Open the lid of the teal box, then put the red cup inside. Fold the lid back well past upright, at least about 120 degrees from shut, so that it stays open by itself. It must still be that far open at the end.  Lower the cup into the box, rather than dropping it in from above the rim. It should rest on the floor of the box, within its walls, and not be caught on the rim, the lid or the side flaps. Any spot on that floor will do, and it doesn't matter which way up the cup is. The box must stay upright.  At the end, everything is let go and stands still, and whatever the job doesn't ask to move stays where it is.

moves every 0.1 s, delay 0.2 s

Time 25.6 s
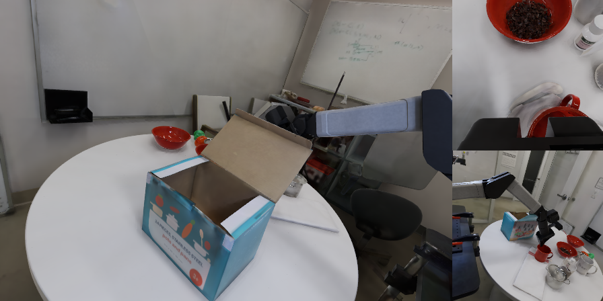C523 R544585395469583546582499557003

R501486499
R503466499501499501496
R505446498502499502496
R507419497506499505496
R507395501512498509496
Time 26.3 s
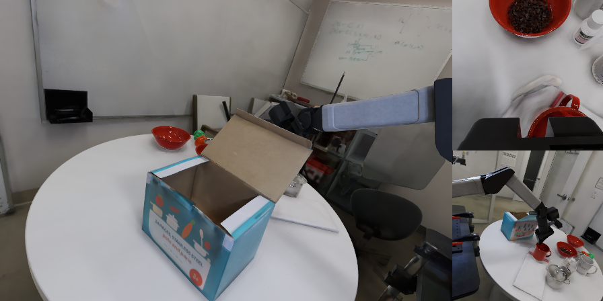C523 R547576390469585543582500557003

R500378506517489512496
R503390494514487509496
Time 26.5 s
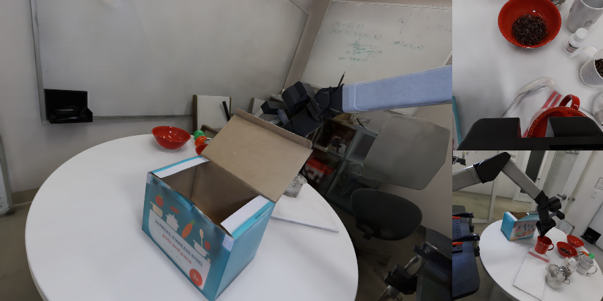C523 R547558392463579549581501558003

R503400484511484508496
R503402477510482507496
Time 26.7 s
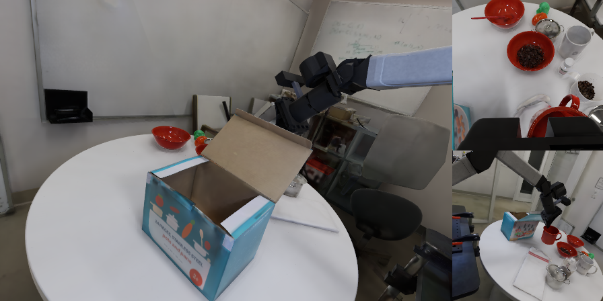C523 R547541392456572553578501562003

R500399471510480508496
R497393466512478510496
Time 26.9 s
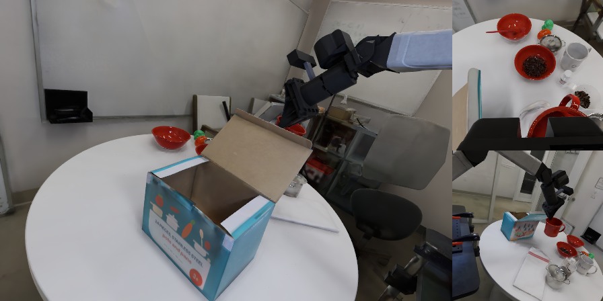C523 R547531389451570551574502568003

R492395455511477510496
R488401445510476509496
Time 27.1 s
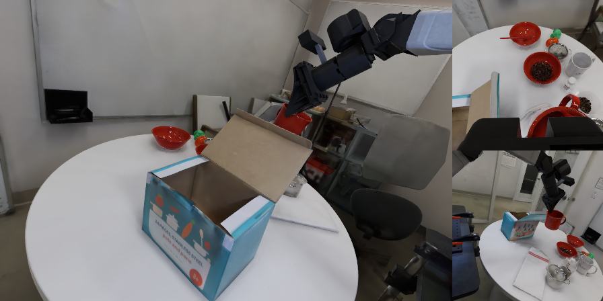C523 R546519386444567549567503574003

R479422432507476506496
R471442420505475503496
